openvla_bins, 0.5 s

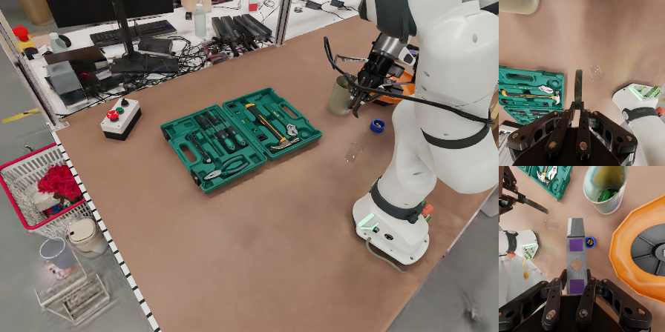R 607 -309 1030, -16 90 41, 21 -37 90, 44. L 346 -197 934, -37 84 40, 70 54 -47, 15. Camera 757, 8 -64 -76

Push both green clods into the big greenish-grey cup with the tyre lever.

159 123 125 110 103 89 13 136 179 112 118 117 156 0
